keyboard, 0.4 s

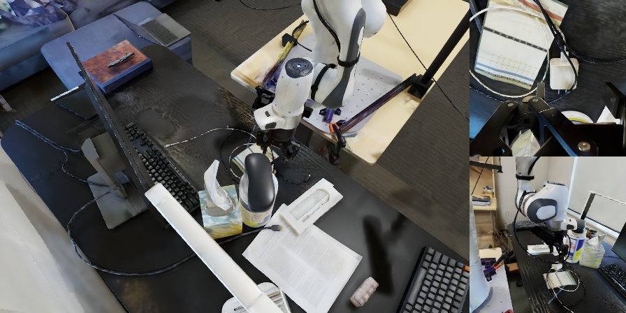R 126 856 525, -9 98 -16, 88 0 -47, 65. Camera 951, 0 85 53, 100 0 0

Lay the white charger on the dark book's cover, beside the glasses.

> f11 s1 k1 j1
